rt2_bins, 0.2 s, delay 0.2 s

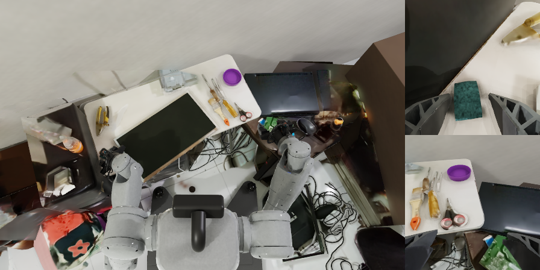R 459 -297 133, 78 23 -58, 26 -96 -3, 79. L 340 433 10, 39 61 -69, 84 -54 0, 43. Camera -19 -9 1272, 35 0 -94, 1 -100 0

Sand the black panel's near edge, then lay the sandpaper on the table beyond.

0 128 128 128 128 128 128 0 128 128 129 128 128 128 203
